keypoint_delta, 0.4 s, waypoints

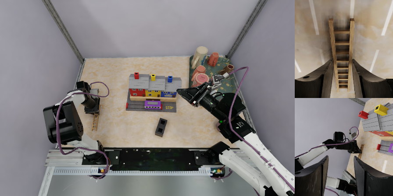R 130 541 339, -66 1 75, 31 91 26, 42. L -358 848 377, 0 98 18, 100 -1 3, 29. Camera 863, -3 87 50, 100 3 0

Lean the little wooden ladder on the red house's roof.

R500500500501504501498496499 L501508496487502492505501492
